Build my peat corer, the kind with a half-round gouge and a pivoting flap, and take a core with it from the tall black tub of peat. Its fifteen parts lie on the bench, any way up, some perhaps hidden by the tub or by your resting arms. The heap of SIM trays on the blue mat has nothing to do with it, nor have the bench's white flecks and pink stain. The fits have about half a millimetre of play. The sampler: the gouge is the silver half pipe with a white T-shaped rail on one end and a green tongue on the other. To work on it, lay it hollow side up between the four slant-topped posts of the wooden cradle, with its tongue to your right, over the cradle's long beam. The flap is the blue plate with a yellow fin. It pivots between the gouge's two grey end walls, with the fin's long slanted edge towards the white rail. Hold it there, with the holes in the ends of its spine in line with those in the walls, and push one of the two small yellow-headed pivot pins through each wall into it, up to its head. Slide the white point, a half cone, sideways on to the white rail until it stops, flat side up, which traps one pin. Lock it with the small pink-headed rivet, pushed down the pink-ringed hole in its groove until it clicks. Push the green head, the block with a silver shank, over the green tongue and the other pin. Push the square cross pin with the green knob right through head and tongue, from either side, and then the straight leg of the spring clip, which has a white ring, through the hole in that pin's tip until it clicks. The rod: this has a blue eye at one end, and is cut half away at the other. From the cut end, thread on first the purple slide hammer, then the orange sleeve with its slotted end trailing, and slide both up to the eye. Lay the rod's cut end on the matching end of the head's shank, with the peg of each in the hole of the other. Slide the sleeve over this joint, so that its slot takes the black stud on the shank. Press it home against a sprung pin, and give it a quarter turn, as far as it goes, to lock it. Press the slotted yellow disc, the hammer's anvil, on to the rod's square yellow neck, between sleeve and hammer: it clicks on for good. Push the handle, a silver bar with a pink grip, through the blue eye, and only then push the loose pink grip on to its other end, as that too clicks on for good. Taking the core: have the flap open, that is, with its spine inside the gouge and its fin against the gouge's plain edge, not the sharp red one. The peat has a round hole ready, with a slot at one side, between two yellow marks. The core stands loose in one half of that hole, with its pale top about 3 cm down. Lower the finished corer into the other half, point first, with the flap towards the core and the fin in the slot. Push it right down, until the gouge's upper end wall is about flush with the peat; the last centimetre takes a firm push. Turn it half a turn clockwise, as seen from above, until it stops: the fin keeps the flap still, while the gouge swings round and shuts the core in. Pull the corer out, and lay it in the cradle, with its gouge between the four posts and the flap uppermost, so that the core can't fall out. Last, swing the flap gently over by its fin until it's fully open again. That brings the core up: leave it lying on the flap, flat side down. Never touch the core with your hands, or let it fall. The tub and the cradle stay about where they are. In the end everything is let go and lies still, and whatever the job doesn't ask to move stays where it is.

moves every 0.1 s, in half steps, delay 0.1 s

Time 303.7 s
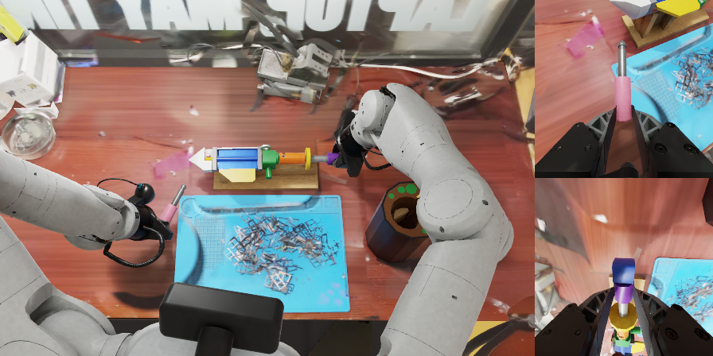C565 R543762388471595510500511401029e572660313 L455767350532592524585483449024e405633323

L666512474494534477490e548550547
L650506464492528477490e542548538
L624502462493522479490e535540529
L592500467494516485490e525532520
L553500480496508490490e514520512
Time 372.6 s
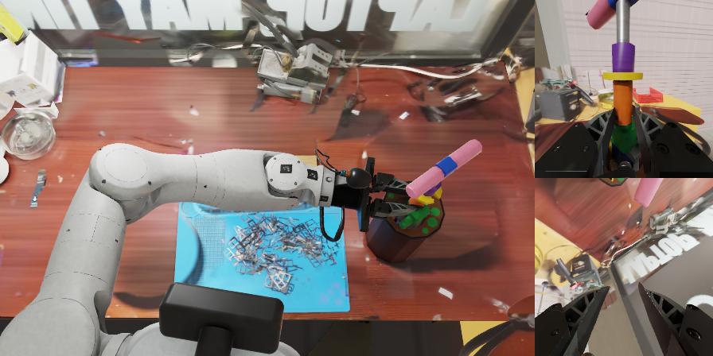C565 R613663364507575566422463551052e571597253 L579716342599500484484501401026e445681336

R479522483473524508500e466486532
R469522481473522508500e464486532
R460524478473518508500e464488530
R454524477473514508500e464490530
R449522473473512508500e466492530
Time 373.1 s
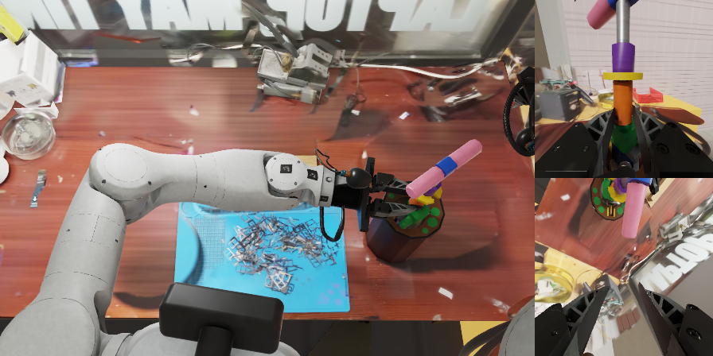C565 R605669358510590543438472573052e562594261 L579716342599500484484501401026e445681336

R445522472473508508500e468494527
R443520472473506508500e468496527
R443518474475504508500e470498527
R446516476477500506500e471498525
R448514476477498506500e473500524
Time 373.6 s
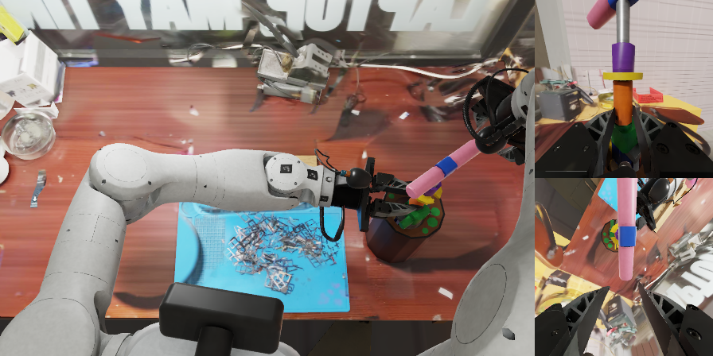C565 R590675349504598519444486582052e554593267 L579716342599500484484501401026e445681336

R450510479479498505500e475500522
R457508482483498505500e478502518
R463508484484498504500e482502515
R470506487488498504500e484502513
R474504490490496504500e487502510
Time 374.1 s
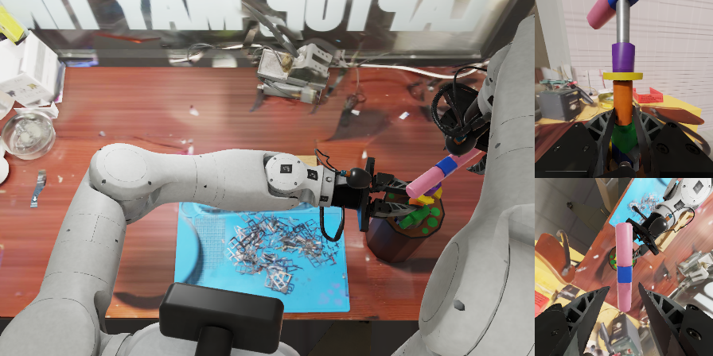C565 R579677344499600504443496582052e549593271 L579716342599500484484501401026e445681336

R481504493492498501500e491502507
R490502498e495502505
Re496500503
hold
hold
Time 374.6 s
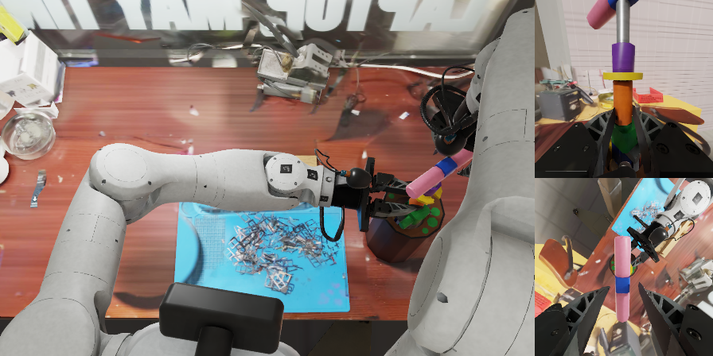C565 R576677343499600500443499582052e549593272 L579716342599500484484501401026e445681336

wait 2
R500514500e516502498
R502538498500496502500e545506493
R498542498501494504500e553508490
R494522501e528506496
R494506503
hold
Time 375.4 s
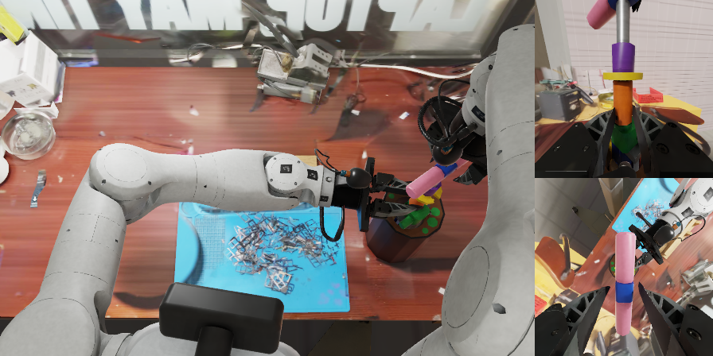C565 R577683343498600500441499581052e554594271 L579716342599500484484501401026e445681336

hold
hold
R500502500500500500460
R500502500500500500460
R500500500500500500463
R500500500500500500477
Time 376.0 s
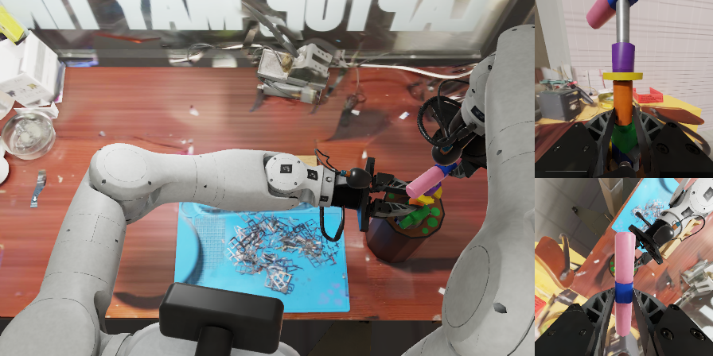C565 R577683343498600500441498581024e554594271 L579716342599500484484501401026e445681336

R500500500500500500477
R500500500500500500477
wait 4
L500500500500500498519
L500500500500500498519
L500504500500500502515
L498510500
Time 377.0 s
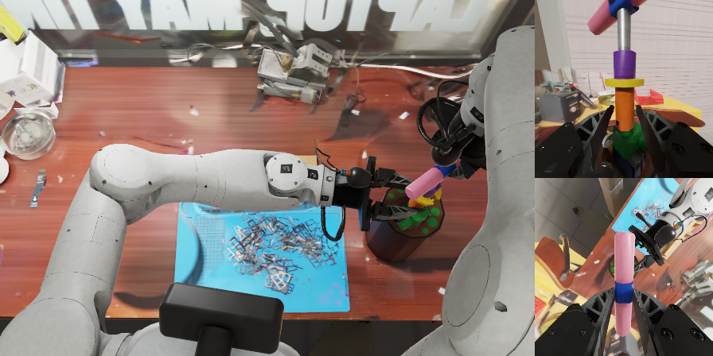C565 R576684342498600500441499581024e554594271 L579715342599499484484501401043e445681336

L498506500
L498504500
L498504500
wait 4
L477502506e478502501
L435500512e438500502
L424498516e427498499
